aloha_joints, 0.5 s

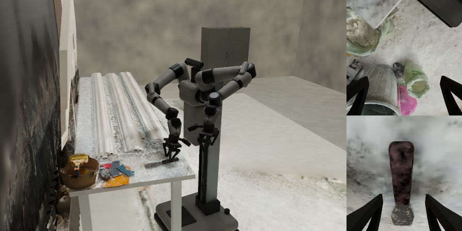R joints -69 -18 -85 -84 -35 9 -80, 351 270 36, 26 -1 -97, 1 100 0, 51. L joints -73 130 -79 -133 11 25 -65, 210 439 139, -1 0 -100, -82 -57 1, 89. Torso joints 569. Base. Camera 1011 1619 826, -43 -84 -34, -89 45 0
[-1.278, 2.261, -1.386, -2.329, 0.200, 0.442, -1.143, 0.99, -1.212, -0.306, -1.486, -1.473, -0.603, 0.165, -1.399, 0.57, 0.569, 0.000, 0.000, 0.000]

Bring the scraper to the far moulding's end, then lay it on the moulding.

[-1.278, 2.261, -1.386, -2.329, 0.200, 0.442, -1.143, 0.99, -1.190, -0.322, -1.536, -1.434, -0.619, 0.173, -1.365, 0.01, 0.569, 0.000, 0.000, 0.000]
